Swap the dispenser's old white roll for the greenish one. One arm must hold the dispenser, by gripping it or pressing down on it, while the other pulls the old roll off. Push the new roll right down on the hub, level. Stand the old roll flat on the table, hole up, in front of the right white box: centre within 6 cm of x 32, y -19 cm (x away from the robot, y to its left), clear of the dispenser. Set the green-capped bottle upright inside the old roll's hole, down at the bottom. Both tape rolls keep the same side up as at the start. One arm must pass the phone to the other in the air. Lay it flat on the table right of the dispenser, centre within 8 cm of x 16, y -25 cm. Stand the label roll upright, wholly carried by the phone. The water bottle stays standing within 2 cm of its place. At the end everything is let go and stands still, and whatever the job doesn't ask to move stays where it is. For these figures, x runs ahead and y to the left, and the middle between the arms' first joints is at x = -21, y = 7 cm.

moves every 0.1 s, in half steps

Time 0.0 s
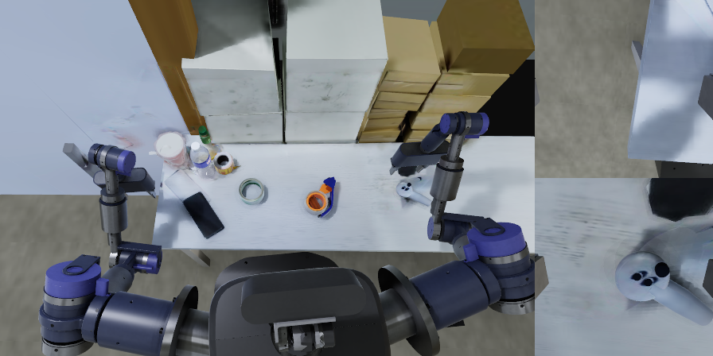C568 R618781368498600500599502510090e632765311 L384780342499600499600501508090e383766287

R488498495500498500500 L512498501
R484492494502496498500 L520494504
R461484486502490498500 L550492507500498496500
R440478478500486498500 L573488509503498494500
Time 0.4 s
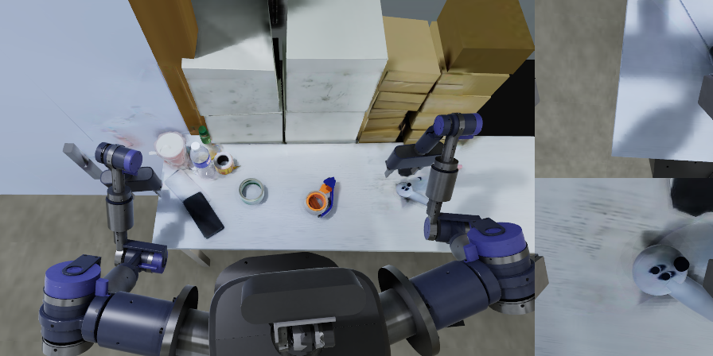C568 R612780365499600499599502516090e629766311 L392780343501600498600499508090e390766288

R428476475500482498500 L601482510503498492500
R426476472502482498500e472496515 L619478512503498490500
R424476472502482500500e472496515 L629478515503500490500
R428478475502482500500 L627480515501498490500
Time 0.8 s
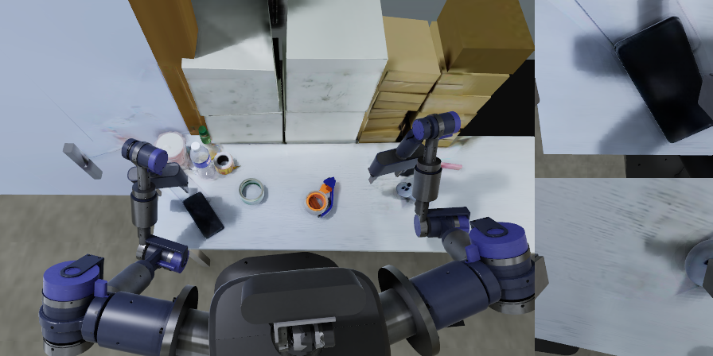C568 R595775358499600498596502529090e621765314 L418775345508600500599492509090e407765292

R424482474504482498500 L629480515501500490500
R424486474506482501500 L629482515501502488500e559484514
R422492476506482503500 L631486519501506486495e547482515
R424496476506484501500e468500499 L627490521500510484495
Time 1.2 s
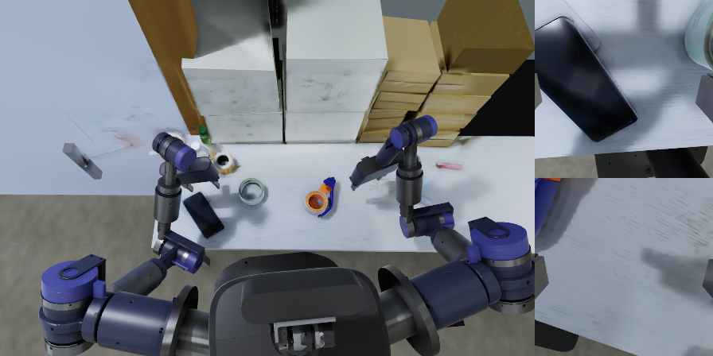C568 R580773353498600500591502540090e612765314 L442773347516599500599484506087e419762295

R422500476508482503500e474502495 L631492521498512482492
R426504478510482505500 L626496523498512482493e526480519
R422510478512482505500 L628498525498514480491e512480525
R424514480512482505500 L622500526498516480492
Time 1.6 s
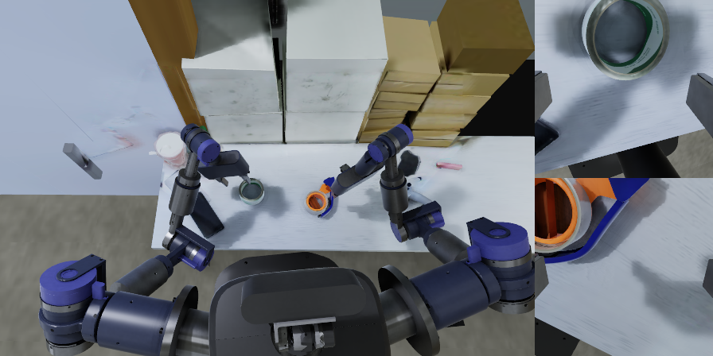C568 R560775347493600507584502554090e604767310 L474772352531595495595468495075e428757299

R422516478512482505500 L626498527496516479490
R424516478512482505500 L626498525496516481492e517470532
R428522481512482505500e492508481 L630498527498516480491e506466539
R433526485510484505500e500508484 L624498529498516480492
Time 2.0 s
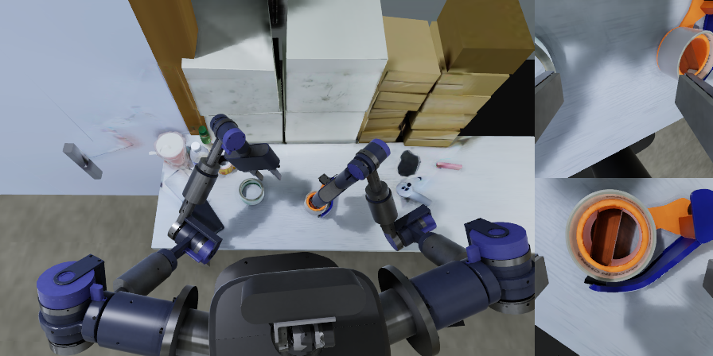C568 R544779343487598514576501565090e600769305 L502772357544589487587454484062e433750305

R460536496506492503500 L626498527498516480490
R483544504 L630496527496516479492
R497534506 L626498527496514481491e519440550
R501522506 L628496527498514480492e519428554
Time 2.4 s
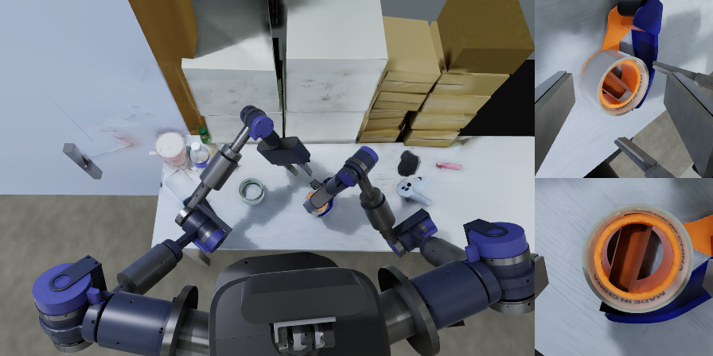C568 R539786342486598514574501567090e602771301 L531772362555581478577441475049e441739312

R503510506 L618502530498514482491
R504502504 L616502528498514482493
R506498505 L575518516499508490500
R506498505 L533536509
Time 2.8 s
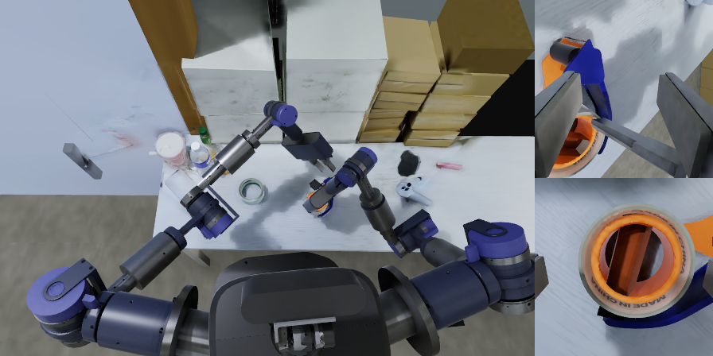C568 R539787343486598514575501567090e602771300 L550775365561574472568433469042e447725320

R504500504 L514534503
R502500502 L504522502
L500510504
Re507498507 L498502504
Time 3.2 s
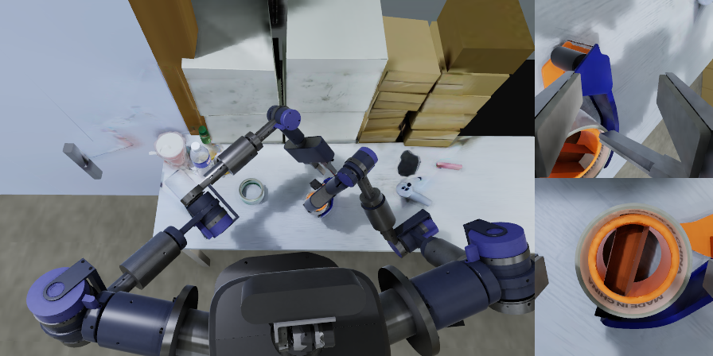C568 R539787343487598514575500566090e603771300 L552780365560575472568434469042e448723320

Re507498507 L498500504
L498500504
L497500506
L497500506
hold
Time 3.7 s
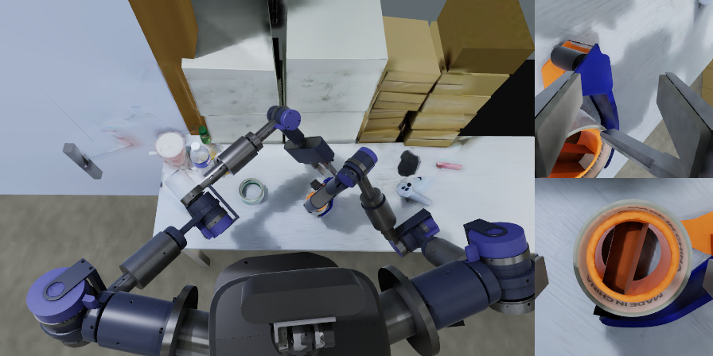C568 R540788343487598514575500566090e604771301 L552780365560575472568434469042e448724320

R499506506 L502508498500500498485
R501512510 L507518495500500498485
R501518510 L509528491500500500475
R501524508 L511536491500500500479
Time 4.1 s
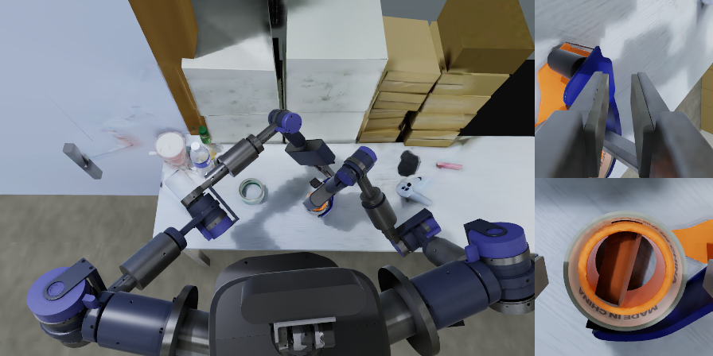C568 R539790345486598515575500566090e605771301 L553784364561574473567433469009e448724320

R502526502 L507534493500500500488
R502524500 L502528496500500500494
R500522500 L500522500e501488506
R500524500 L498518500e499490506
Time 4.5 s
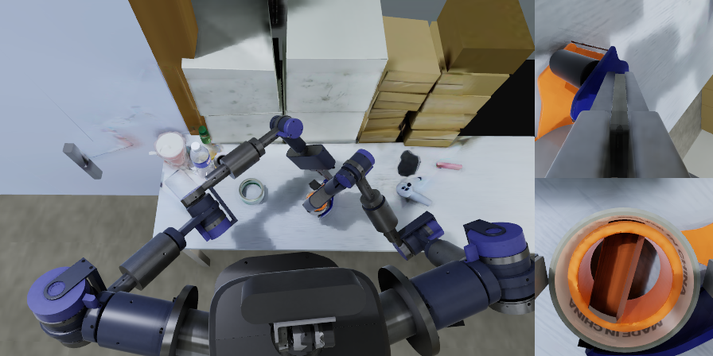C568 R539795345486598515575500566090e607772298 L554789362561574472567433469000e448724320

R500514498500500500485 L494514501
R502504498500500500485 L496510502
R500500500500500500490 L496510502
R500500500500500500491 L496510500
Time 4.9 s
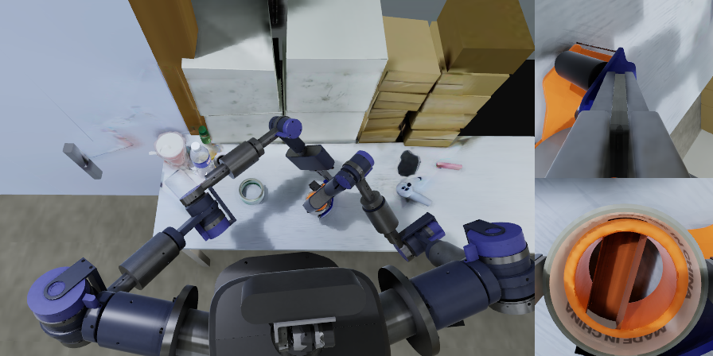C568 R539796345486598515575500566085e608772298 L554790363562573472567432469000e447724320

R500492500500500500491 L496508500
R500486500 L496506500e497490508
R500474500 L496504502e495488510
R500466500 L496506504
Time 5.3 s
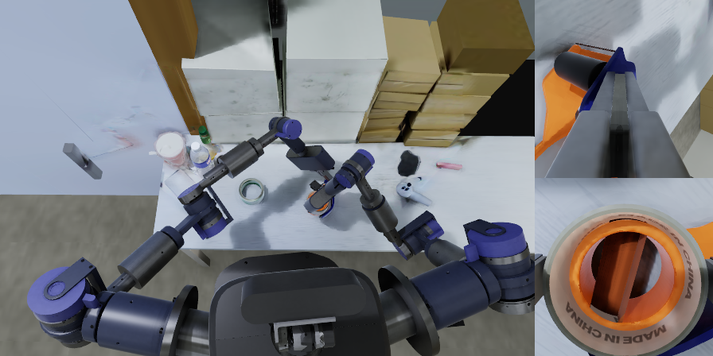C568 R540794345487598514575500566085e607772299 L555790362563573473566432469000e446723321

R500456500 L496506502
R500452500 L496504502
R498456500 L496504502
R498460500e487486531 L496504502
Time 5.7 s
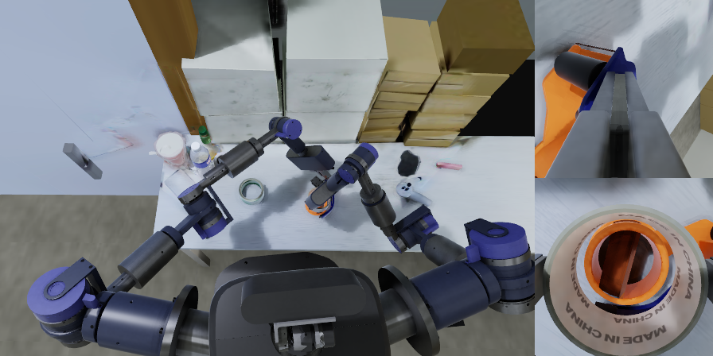C568 R540785344487598514575500567085e603770304 L555790362563573472566432469000e446723321

R500478502e496490522 L496504502e499490506
R500492502 L496504502e499490506
L496506502
L496506502
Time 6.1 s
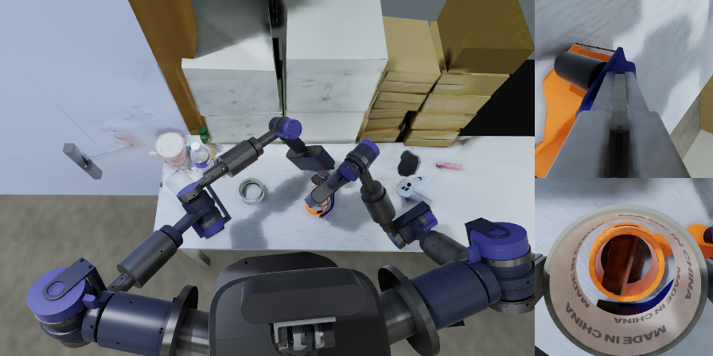C568 R539781345487598515575500566085e602768307 L555790362563573472566432469000e445722322

L496504502
L496504502
L496504502
L496504502
L496504502
L496504502
L496506502
L498506502
L496504502
L496504502
L496504502
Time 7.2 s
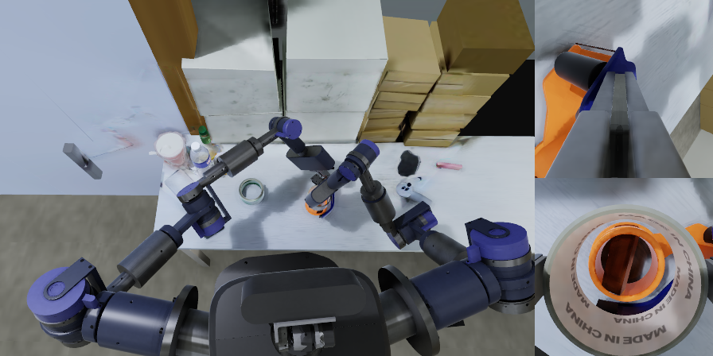C568 R540781345487598515575500566085e602768307 L555790362563573472566432469000e444722322

L492482501
L490462501
L455438504
L426418499
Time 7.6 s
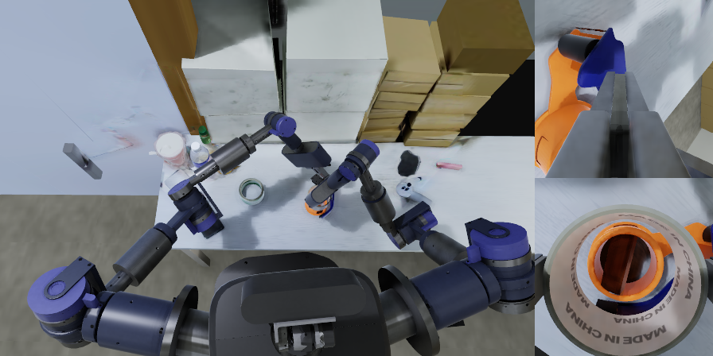C568 R540781345487598515575500566085e602768307 L550783362561574472567433469000e438724324

L394448495500488504500
L385478486499478506500e355560499
L377500482501472510500e359560484
L377506480501470512500
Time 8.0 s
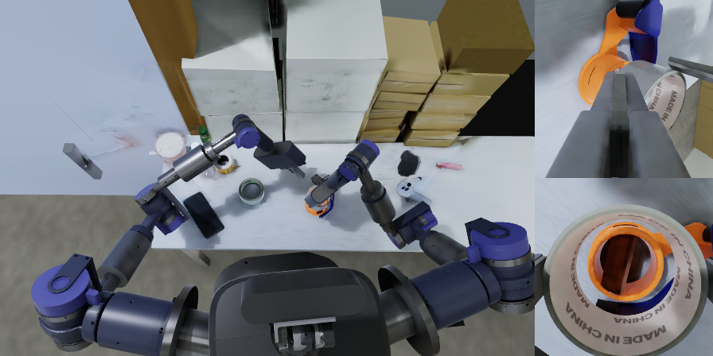C568 R540781345487598515575500566085e602768307 L524775359561577483575437482000e408736324

L374510477500470516514
L374512477500470520510
R518500520 L376512477499470526512
R536500538e538494526 L376512477497470530509e444518474
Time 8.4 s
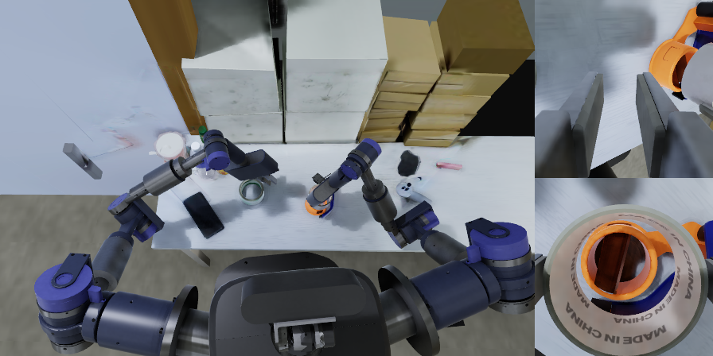C568 R541782346487598515574500567085e603768307 L501777354552585493585448499018e389741320

R551498571e550486541 L375512479497470532514e458516478
R560498601 L378514478495470532511
R544500621 L378516478493470531515
R523502631 L378516478489470529512
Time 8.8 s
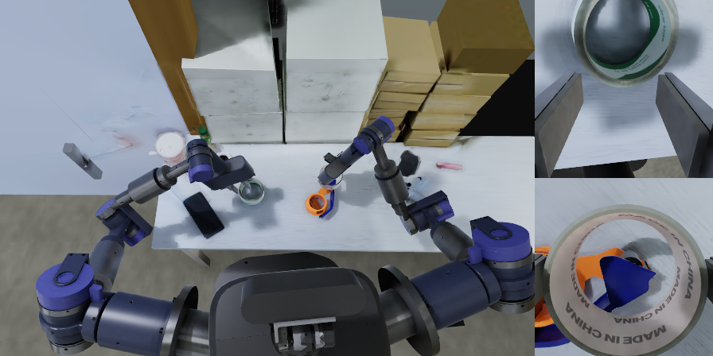C568 R551782365487598515575500567085e612764317 L475780349531595499593470522041e380743316

R512510620 L379518480485472525529e464514474
R511518608 L377522480484472522526e463518468
R508550563 L379524480482470518526
R502576522 L381524484480470514517
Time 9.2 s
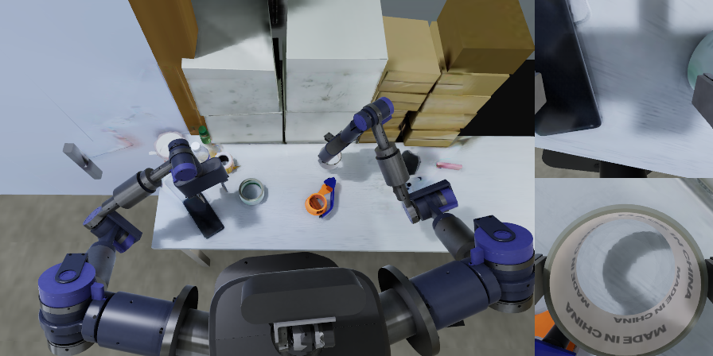C568 R553789387486598516575500566085e614760324 L446785344514599491588491546085e370745309

R502562502 L393528487483474510507
R502536498 L404534490485476507500e456516455
R500520500 L453542491492486503500e484524462
R500512500 L491548489
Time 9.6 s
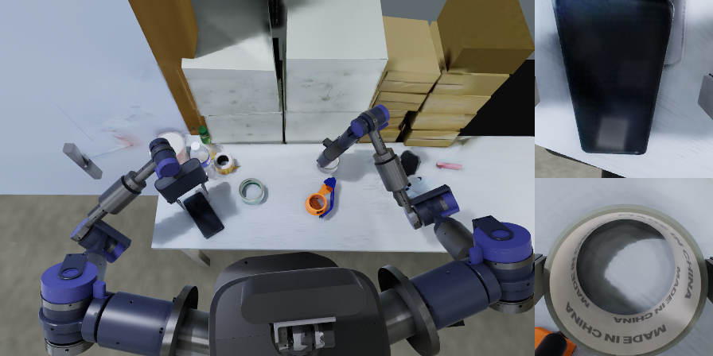C568 R553796387486598515575501566085e616762321 L430792342512598484581500559090e361748302

R500506500500500500514 L505534492
R500502500500500500506 L502520496
L500510500
hold
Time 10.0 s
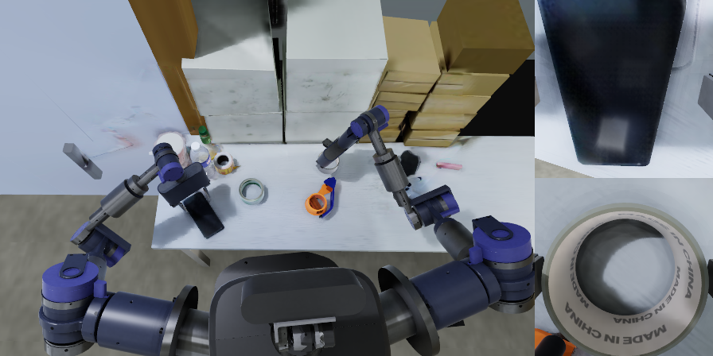C568 R553797387486598515575501566090e616762320 L431796341512598484581500559090e361749300

hold
hold
R500484500
R500468500
R496440500
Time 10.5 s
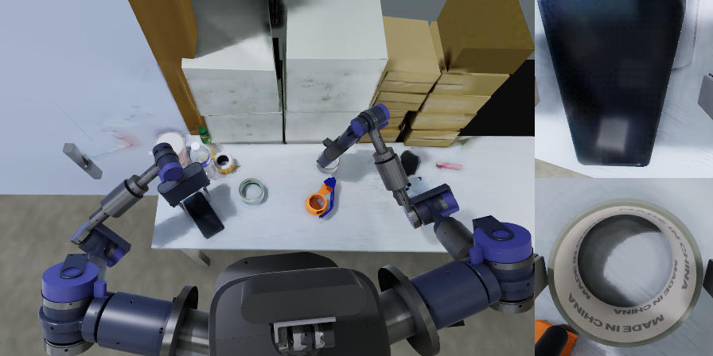C568 R553793387487598514575500566090e614761322 L431796342512598484581500559090e361749300

R494418497
R456430481
R419452462
R397466447
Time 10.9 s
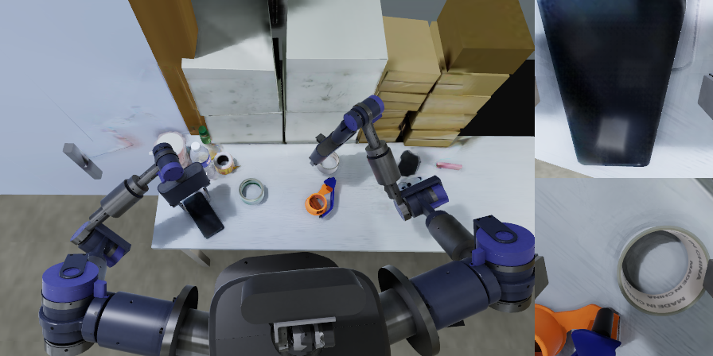C568 R542780381487598514575501566090e604757326 L431796342512598484581500559090e361749300

R391470445
R387474442500496500500
R387476442
R387482442498492498488
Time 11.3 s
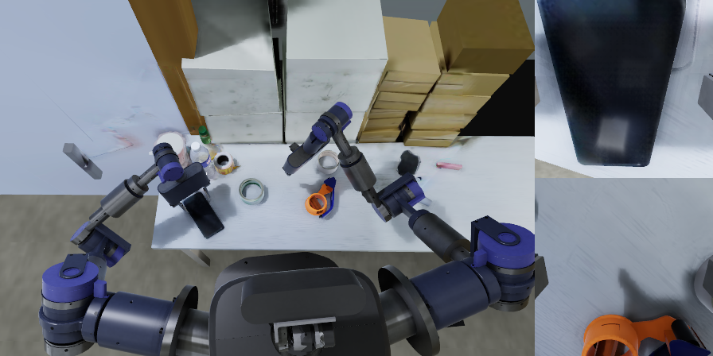C568 R519775369487598514574500568086e586754324 L431796342512598484581500559090e361749300

R387486440496488496488
R391492441497486494481
R391498441495484493484
R388502438493482493477
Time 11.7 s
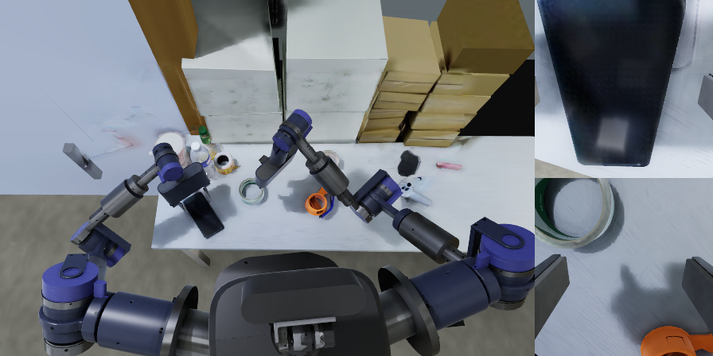C568 R496775357491599509566500575059e568746321 L431796342512598484581500559090e361749300

R388502438493480493481
R399510444495482493479
R410516451495484493484
R448528475496490496494
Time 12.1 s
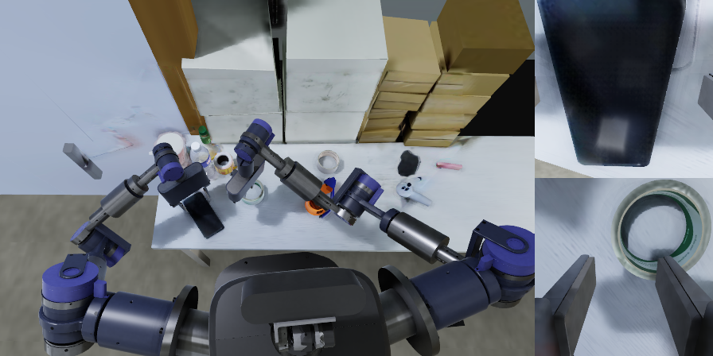C568 R476778346495600504556500583034e554738317 L431796342512598484581500559090e361749300

R481540492
R496534500
R500524500e511506507
R500510500e509502511
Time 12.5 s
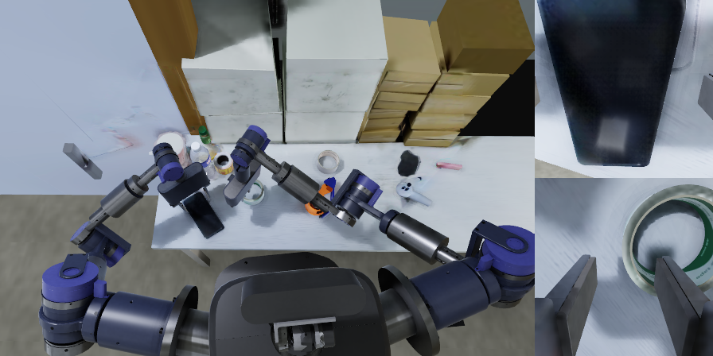C568 R475784345495600503555500583033e554738316 L431796342512598484581500559090e361749300

R502504500
hold
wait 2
R498514504
R495528508
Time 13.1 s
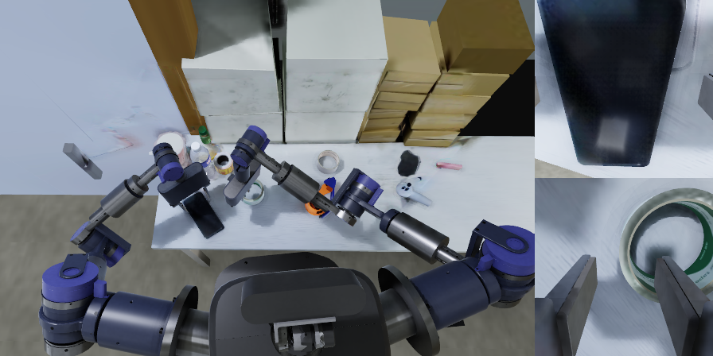C568 R474785346495600504556500583033e555738316 L431796342512598484581500559090e361749300

R495540506
R496548504
R498536502
R500522500
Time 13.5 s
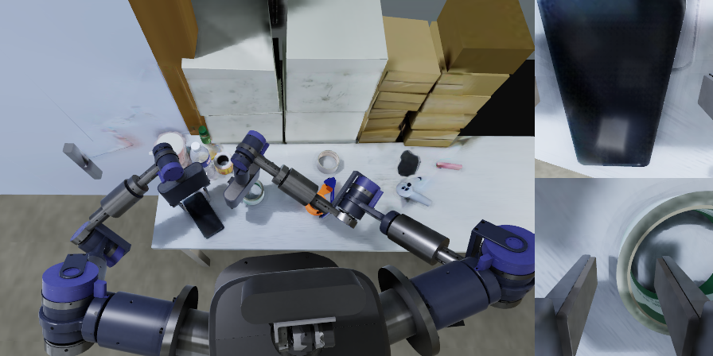C568 R473793347495600503556500583033e556740315 L431796342512598484581500559090e361749300

R500510500500500500467
R500504500500500500467e505500509
R500500500500500500485e505498509
R502500502502500500490
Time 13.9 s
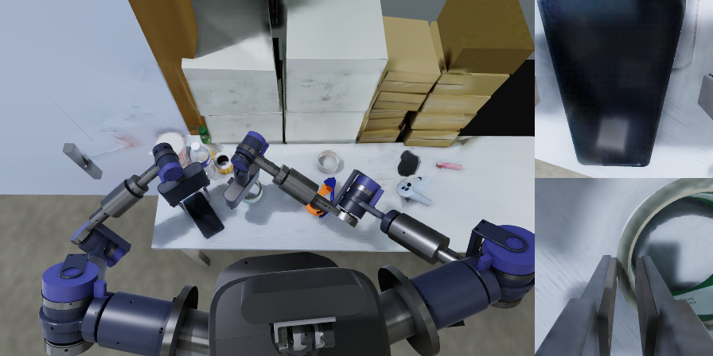C568 R473794347494600504556500583010e556740316 L431796342512598484581500559090e361749300

R500500500500500500490
R500502500500500500490
R500486500
R500470500
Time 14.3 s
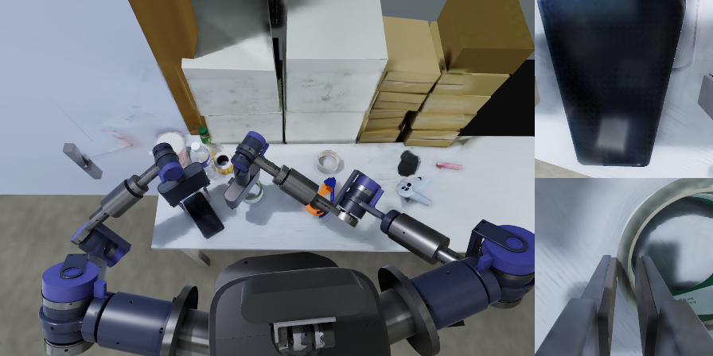C568 R474794347495600503556500583010e556740316 L431796342512598484581500559090e361749300

R500464500
R500464500
R500478500
R498494502
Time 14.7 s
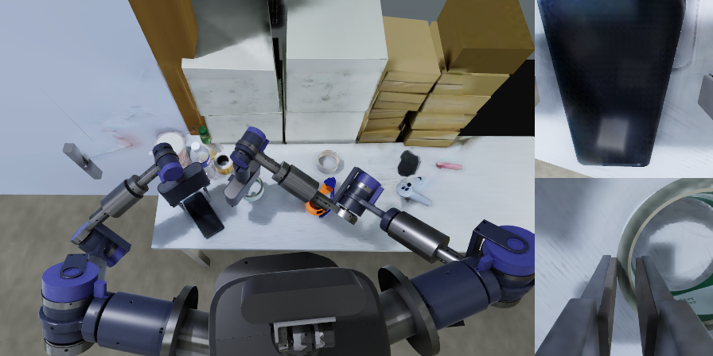C568 R475788347496600504556499583010e556738317 L431796342512598484581500559090e361749300

hold
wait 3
R514486497
R531474493
R559460490
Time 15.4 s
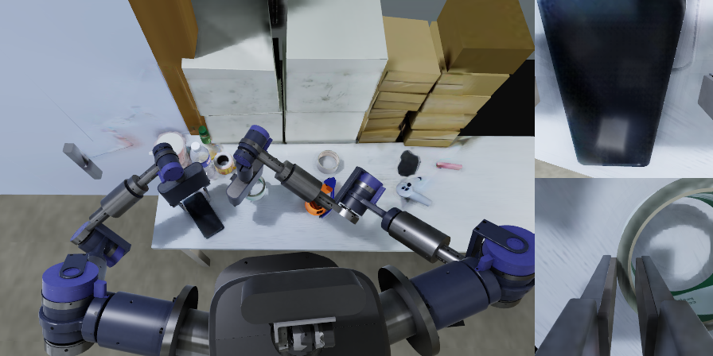C568 R479783346495600504555499583010e558740318 L431796342512598484581500559090e361749300

R584448486500502500490
R602464482500506500490
R611484479500510500490
R615494479498510500490
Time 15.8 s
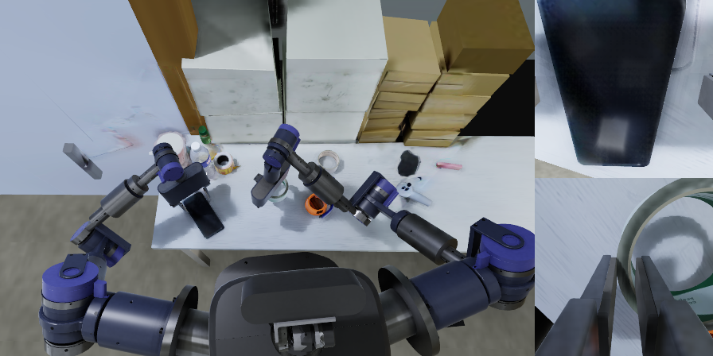C568 R500776342495600505559499581010e571749319 L431796342512598484581500559090e361749300

R617498480498510502490
R615498477500510502490
R619498478500510500490e583540496
R606504481500510500490e579534494
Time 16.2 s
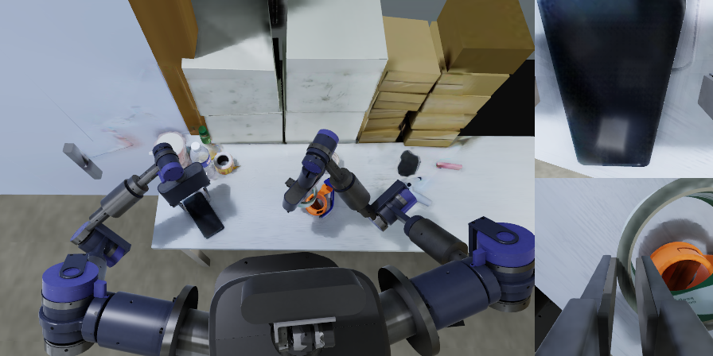C568 R524775337494600504565500576010e586758318 L431796342512598484581500559090e361749300

R598510482500510500490
R557526490
R518540498
R502532498
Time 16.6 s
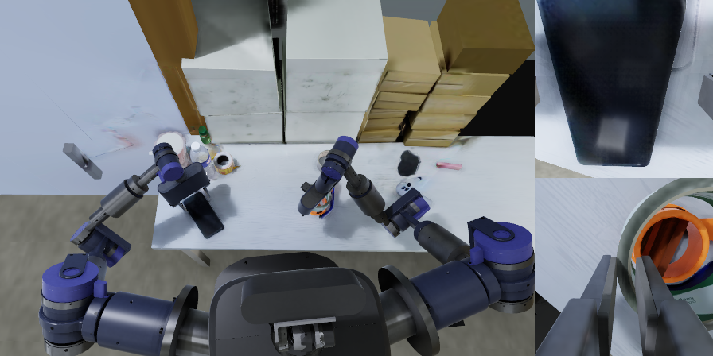C568 R534779336493600504568501573010e596763315 L431796342512598484581500559090e361749300

R502520498
R500508500
hold
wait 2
R504506496 L498510496
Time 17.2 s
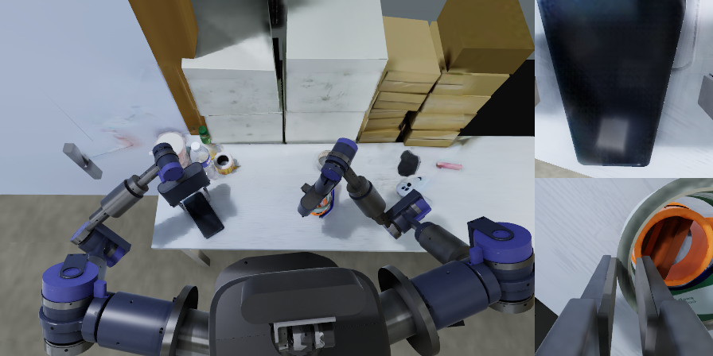C568 R534782335494600504568501573010e597764313 L431797341512598484581500559090e361749299

R507512493 L495520491
R505514494 L495528489
R502514498 L499532492
R502516500 L501522494
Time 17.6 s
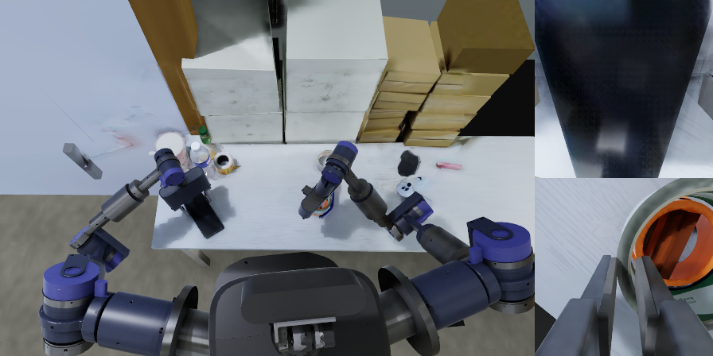C568 R535785335494600504568501573010e599766312 L431802340512598484581499559090e360751297

R500516500 L500510498
R500522498 L500504500500502500476
R500528500 L500502500500502500476
R502532500 L502500500500500500483e507508495
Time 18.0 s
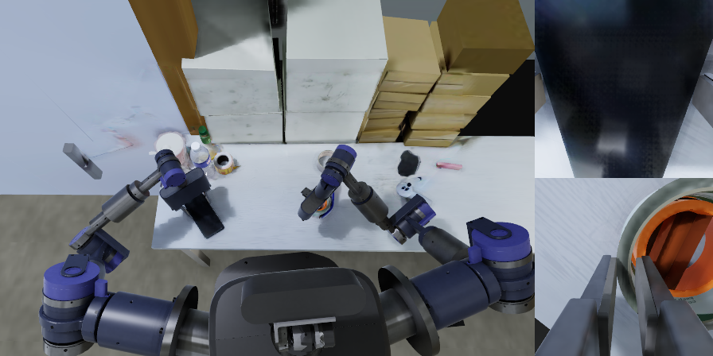C568 R534789335494600504568501573010e601767310 L431803340512598484581500558083e360751296

R502530500 L500500500500500500483e509508495
R500520500 L500502498500500500483
R500512500
R500504500 L500492500
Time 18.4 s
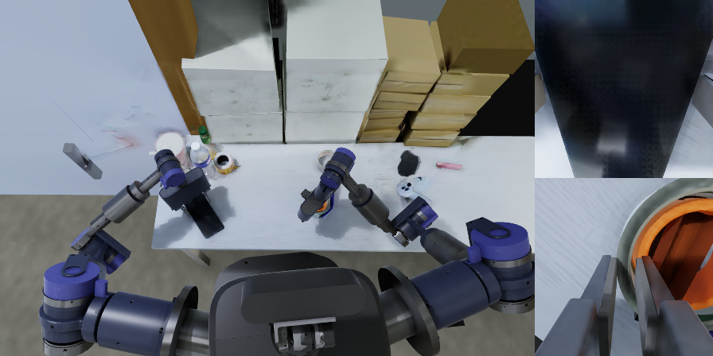C568 R534793335493600504568501573010e604768308 L430803340512598484581500558083e361752296

L500486500
L500474500
L500464500
L500470502
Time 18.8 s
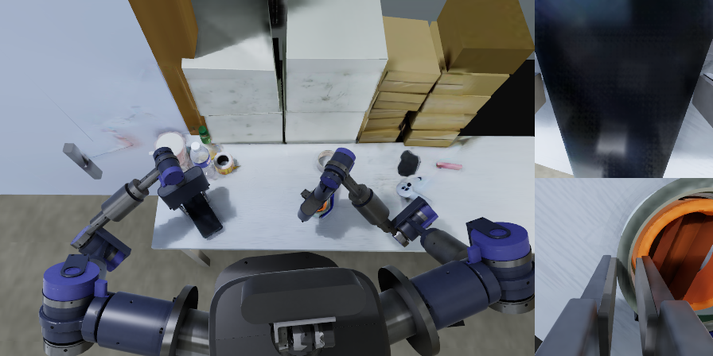C568 R534793335493600504568501573010e604768308 L430798339511598484581501558083e361751297

L502480502
L500490500
hold
Le508508497
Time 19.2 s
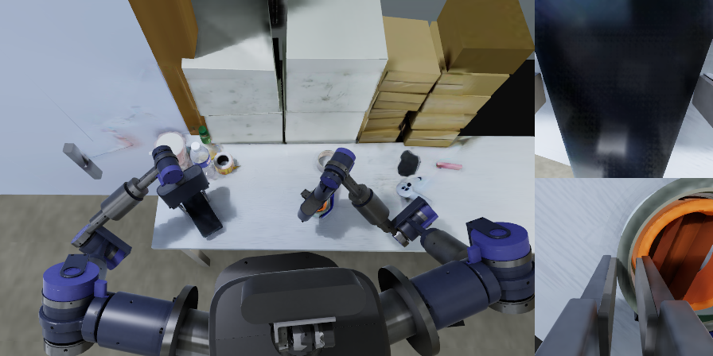C568 R534793335493600504568501573010e604768308 L430796339511598484581500558083e362751298

Le508508497
hold
hold
hold
R500500500498500500514 L516494502500496500490
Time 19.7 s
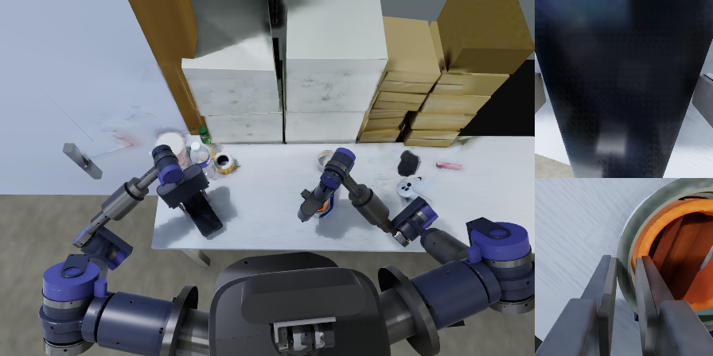C568 R534794335493600504568501573014e604768308 L431796339511598484581500559083e363751298

R500498500 L532488503500492500490
R502496500500500500508 L554480503500488500490
L574474503500484500490
R500478500 L586470505502482500490
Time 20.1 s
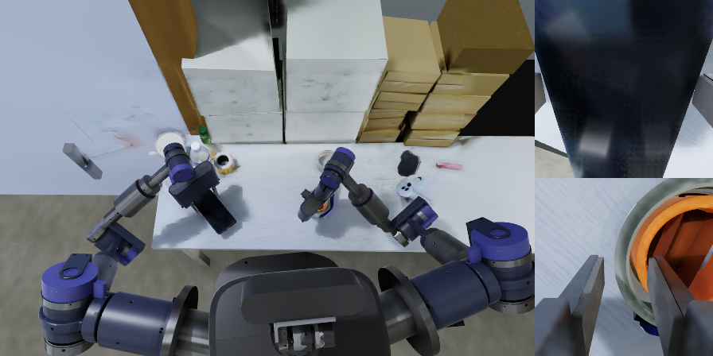C568 R535793334495600504568501573024e602768309 L443791340513598485574500567083e373753302

R498458500 L590468505502480500490e588514523
R476432500500500500507 L590468507500480498490e593512519
R454414495500500500507 L592468505500482498490
R430414493502496504515 L590468505500482498490
